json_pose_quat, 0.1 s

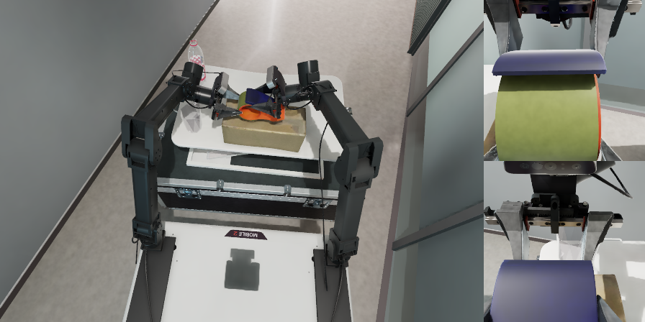R 429 -1 246, 2 95 -32, 100 -2 -1, 61. L 430 54 209, -3 -97 -24, -100 2 2, 59. Camera -187 5 935, 48 3 -88, 8 -100 1
{"right": {"position": [0.429, -0.001, 0.246], "rotation": [0.411, -0.581, -0.567, -0.415], "gripper": 0.061}, "left": {"position": [0.430, 0.054, 0.209], "rotation": [0.445, 0.554, -0.560, 0.426], "gripper": 0.059}}

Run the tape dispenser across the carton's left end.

{"right": {"rotation": [0.409, -0.582, -0.567, -0.416], "gripper": 0.020}, "left": {"position": [0.430, 0.054, 0.213], "rotation": [0.443, 0.552, -0.562, 0.428], "gripper": 0.018}}
